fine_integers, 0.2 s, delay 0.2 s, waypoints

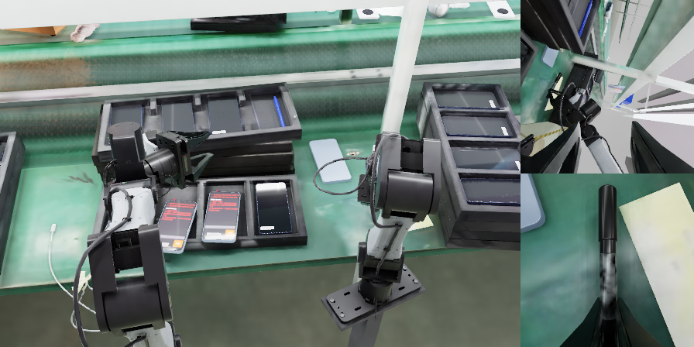R 217 -387 27, 40 -29 -87, -59 -81 0, 13. L 309 8 281, 32 -94 -16, 27 -7 96, 45. Camera -477 270 991, 65 -32 -69, -44 -90 0
21698,-38744,2693,27475,-9024,7298,1275,30895,821,28112,16612,4754,686,4476

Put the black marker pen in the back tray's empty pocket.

21785,-38826,3219,27468,-9069,7365,580,30815,813,28081,16610,4750,743,4457
